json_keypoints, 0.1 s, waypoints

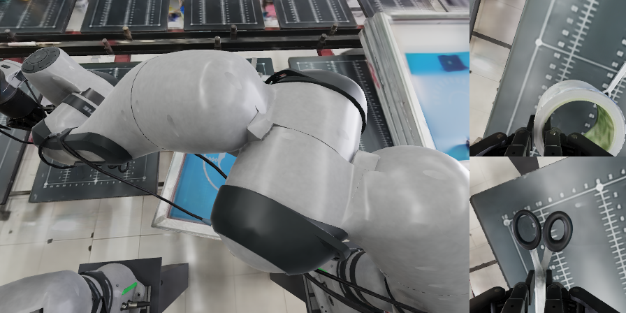R 409 300 71, 0 -1 -100, 35 94 -1, 17. L 482 543 83, 0 0 -100, 34 -94 0, 15. Camera 82 3 703, 40 -7 -92, -8 -100 4
{"right": {"points": [409.2, 301.2, 190.5, 402.8, 282.8, 70.6, 415.9, 317.8, 70.4]}, "left": {"points": [482.0, 542.8, 203.0, 487.9, 526.4, 83.0, 476.0, 559.0, 83.0]}}

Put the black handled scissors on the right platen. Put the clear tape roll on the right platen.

{"right": {"points": [408.7, 278.7, 202.7, 405.5, 268.8, 82.7, 412.1, 287.9, 82.7]}, "left": {"points": [480.4, 537.8, 212.0, 483.7, 528.5, 92.0, 476.8, 547.2, 92.0]}}
